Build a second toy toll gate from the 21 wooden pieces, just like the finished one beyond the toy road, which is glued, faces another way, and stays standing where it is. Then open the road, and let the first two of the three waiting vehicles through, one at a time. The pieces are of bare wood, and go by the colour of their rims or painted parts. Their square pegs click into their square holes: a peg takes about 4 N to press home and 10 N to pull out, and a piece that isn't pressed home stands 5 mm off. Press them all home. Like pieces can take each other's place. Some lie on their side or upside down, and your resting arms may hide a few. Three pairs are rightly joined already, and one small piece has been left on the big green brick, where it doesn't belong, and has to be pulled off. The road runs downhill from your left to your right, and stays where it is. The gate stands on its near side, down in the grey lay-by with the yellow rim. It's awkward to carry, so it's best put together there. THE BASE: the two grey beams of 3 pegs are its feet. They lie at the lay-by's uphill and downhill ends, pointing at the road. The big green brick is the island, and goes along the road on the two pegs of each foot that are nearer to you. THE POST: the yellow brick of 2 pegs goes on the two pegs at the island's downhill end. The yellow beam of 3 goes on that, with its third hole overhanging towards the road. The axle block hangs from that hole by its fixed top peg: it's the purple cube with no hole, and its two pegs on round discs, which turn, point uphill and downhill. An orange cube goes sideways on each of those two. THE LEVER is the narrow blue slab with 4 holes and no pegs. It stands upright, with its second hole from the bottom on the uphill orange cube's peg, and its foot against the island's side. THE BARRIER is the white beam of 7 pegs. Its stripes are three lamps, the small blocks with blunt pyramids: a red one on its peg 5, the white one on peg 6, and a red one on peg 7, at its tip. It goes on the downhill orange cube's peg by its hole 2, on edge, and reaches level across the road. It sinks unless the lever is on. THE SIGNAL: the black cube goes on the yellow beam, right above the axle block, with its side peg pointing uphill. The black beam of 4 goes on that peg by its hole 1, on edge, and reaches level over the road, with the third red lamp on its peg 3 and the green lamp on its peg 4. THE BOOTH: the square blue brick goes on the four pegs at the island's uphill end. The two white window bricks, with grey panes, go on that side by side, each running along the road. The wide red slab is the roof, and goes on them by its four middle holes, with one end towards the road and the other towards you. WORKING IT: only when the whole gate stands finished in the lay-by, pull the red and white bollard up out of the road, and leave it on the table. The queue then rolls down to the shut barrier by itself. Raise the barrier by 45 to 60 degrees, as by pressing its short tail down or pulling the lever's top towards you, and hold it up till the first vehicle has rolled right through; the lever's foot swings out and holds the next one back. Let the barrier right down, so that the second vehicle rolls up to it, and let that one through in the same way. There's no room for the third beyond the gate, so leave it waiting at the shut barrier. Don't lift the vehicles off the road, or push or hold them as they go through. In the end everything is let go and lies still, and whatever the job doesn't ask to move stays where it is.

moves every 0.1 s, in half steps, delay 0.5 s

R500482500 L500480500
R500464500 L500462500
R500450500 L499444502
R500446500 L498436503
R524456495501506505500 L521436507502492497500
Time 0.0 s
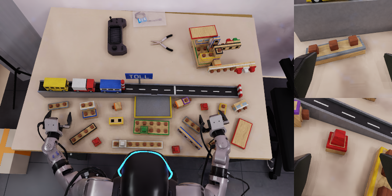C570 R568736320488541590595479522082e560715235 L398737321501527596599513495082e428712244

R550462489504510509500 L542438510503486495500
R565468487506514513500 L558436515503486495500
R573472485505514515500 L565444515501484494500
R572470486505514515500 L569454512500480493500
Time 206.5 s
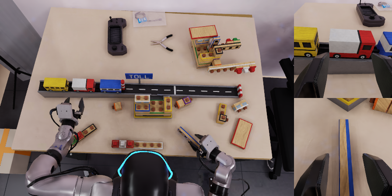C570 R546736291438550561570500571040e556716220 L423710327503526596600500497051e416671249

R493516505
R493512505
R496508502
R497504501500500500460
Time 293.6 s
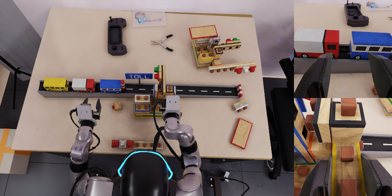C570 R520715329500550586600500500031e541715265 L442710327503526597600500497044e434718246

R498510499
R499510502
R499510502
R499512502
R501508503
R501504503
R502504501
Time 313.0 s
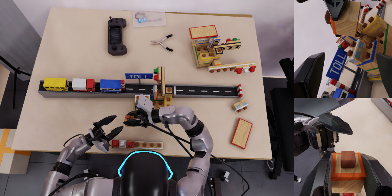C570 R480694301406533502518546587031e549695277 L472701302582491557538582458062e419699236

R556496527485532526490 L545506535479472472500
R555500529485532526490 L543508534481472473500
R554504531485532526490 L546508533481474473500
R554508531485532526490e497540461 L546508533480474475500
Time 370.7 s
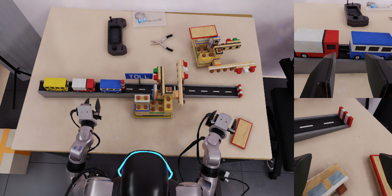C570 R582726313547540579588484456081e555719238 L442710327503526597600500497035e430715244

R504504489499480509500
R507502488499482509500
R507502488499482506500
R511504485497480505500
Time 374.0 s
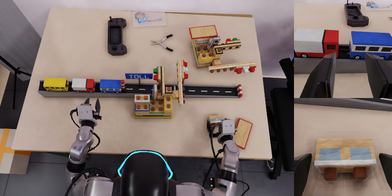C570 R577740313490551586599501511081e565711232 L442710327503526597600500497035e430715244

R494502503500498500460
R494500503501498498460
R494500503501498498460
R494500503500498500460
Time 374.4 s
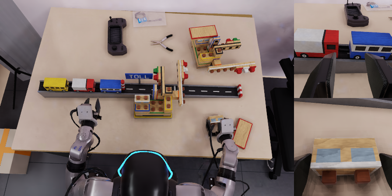C570 R577742314490551586599501511081e564711233 L442710327503526597600500497035e430715244

R494500503500498500460
R496500502500498500460
hold
hold
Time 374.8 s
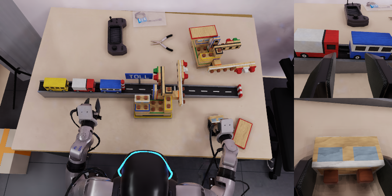C570 R577743314490551586599501512064e564712233 L442710327503526597600500497035e430715244

hold
hold
R490470501500494493490
R478438501501486487490
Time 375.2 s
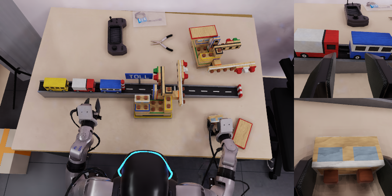C570 R576743314489551585599500513064e565711233 L442710327503526597600500497035e430715244

R467418502501478478490
R460418502503474474490
R457430503504470470490
R458440501504470470490
R458450501502470469490
R458460501501470470490
R460466502502470469490
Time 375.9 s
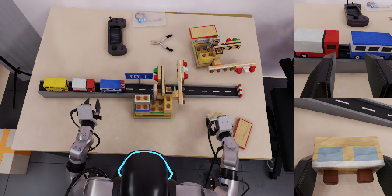C570 R571731315485552584596488525064e568707233 L442710327503526597600500497035e430715244

R460468502502472469490
R461472503502472469490
R461474503502470469490
R464480502502470469490
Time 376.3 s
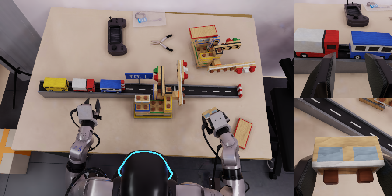C570 R563721315478554581586471542064e572701234 L442710327503526597600500497035e430715244

R462480501505470468490
R461484503505472468490
R463486504505472468490
R463488504502472469490
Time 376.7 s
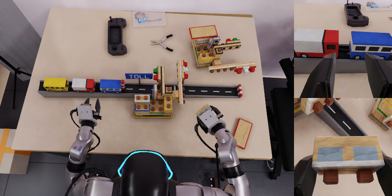C570 R555716316474558577570456557064e574695237 L442710327503526597600500497035e430715244

R466490503502472469490
R466490503502470469490
R467494502502472469490
R467492504503472467490
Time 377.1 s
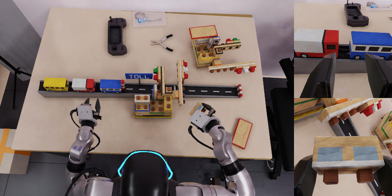C570 R547713316471561573548443567064e575689241 L442710327503526597600500497035e430715244

R467492504503472467490
R470494504501474466490
R470494504501474466490
R467496504501472466490
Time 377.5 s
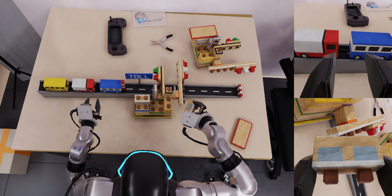C570 R540710317468566568522435573064e575685246 L442710327503526597600500497035e430715244

R468494507503472467490
R468492507502472469490
R472490509502474469490
R469490510503474467490
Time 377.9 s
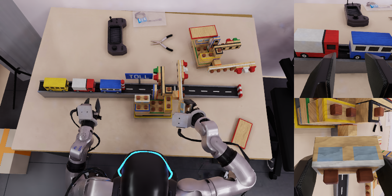C570 R532708317469571563495432573064e573682253 L442710327503526597600500497035e430715244

R469490510505474468490
R469488510505474468490
R471486511505474468490
R468486512505474468490
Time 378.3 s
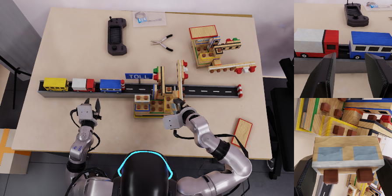C570 R524706317471576558468435569064e570680260 L442710327503526597600500497035e430715244

R468488512505474468490
R467490513504474470490
R467490513504474470490
R467492513504474470490
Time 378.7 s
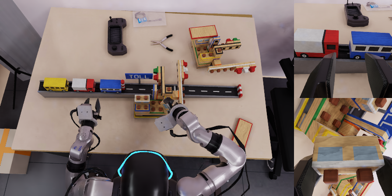C570 R517704317475580554443443559064e565678268 L442710327503526597600500497035e430715244

R465494512506474469490e460464525
R465498512505472471490e459460523
R465504512504472470490
R463514509501472470490
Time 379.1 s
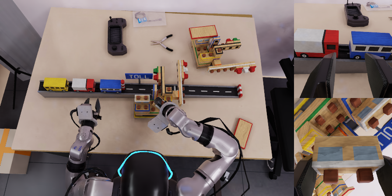C570 R510703318481584551423455545064e559675274 L442710327503526597600500497035e430715244

R464512511504474470490
R467512513505476471490
R470510515505478475490e455474511
R478508515504484481490e462474506
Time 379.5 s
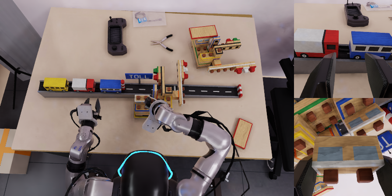C570 R503703319488585550409471528064e551670279 L442710327503526597600500497035e430715244

R484510512503490488490
R489514507502494492490
R488508509503494495490
R489504512505496496490
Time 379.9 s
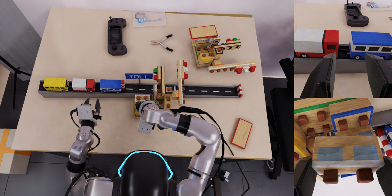C570 R496707319495587550401488510064e544668282 L442710327503526597600500497035e430715244

R490504510505496496490
R490502510505496496490e484488500
R490502510e484486500
R494498510
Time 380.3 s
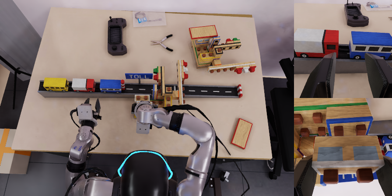C570 R494711319498587549400496503064e539667283 L442710327503526597600500497035e430715244

R496496507
R495490509
R495488509
R495488509
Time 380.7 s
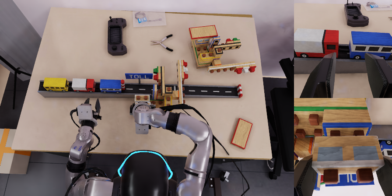C570 R492713320499587550400500499064e537667283 L442710327503526597600500497035e430715244

R495488509
R497490505
R496492502
R497494501
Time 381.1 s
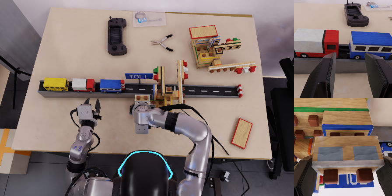C570 R493714320500587550400500499064e536666283 L442710327503526597600500497035e430715244

hold
hold
hold
R501506503
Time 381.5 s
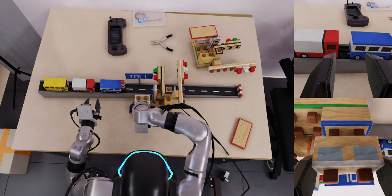C570 R492712321499586550400499500064e536666283 L442710327503526597600500497035e430715244

R501512505503502499490
R500512507
R502514504
R502514501
R502512501
R503510499
